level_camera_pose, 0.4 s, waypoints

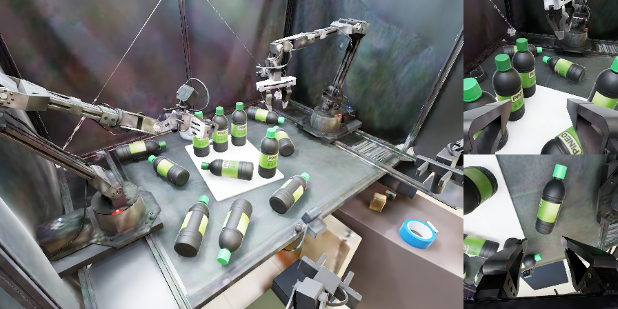R 182 413 891, 10 99 -11, 94 -6 34, 56. L -76 390 714, 64 33 70, 74 -1 -67, 66. Camera 604, 0 59 81, 100 0 0
R546603473510599489594494534056 L481597428564533570574499433066

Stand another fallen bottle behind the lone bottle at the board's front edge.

R553628498500599488600501508056 L481597429564533570574499433066
